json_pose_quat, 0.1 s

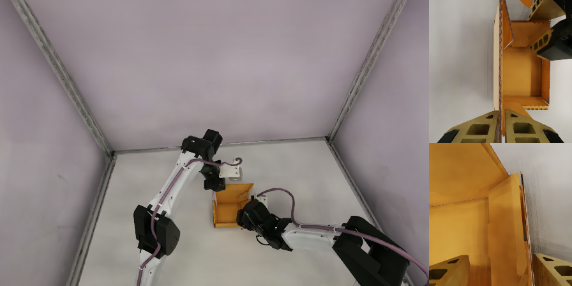R 338 -66 39, 63 21 -74, -7 -94 -33, 47. L 398 29 173, -2 -37 -93, -100 3 1, 1. Camera -41 63 884, 68 -2 -73, -7 -100 -3
{"right": {"position": [0.338, -0.066, 0.039], "rotation": [0.147, -0.929, 0.089, -0.327], "gripper": 0.047}, "left": {"position": [0.398, 0.029, 0.173], "rotation": [0.137, 0.683, -0.706, 0.128], "gripper": 0.001}}

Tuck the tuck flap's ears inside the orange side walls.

{"right": {"position": [0.337, -0.067, 0.038], "rotation": [0.077, -0.939, 0.055, -0.331], "gripper": 0.041}, "left": {"gripper": 0.000}}
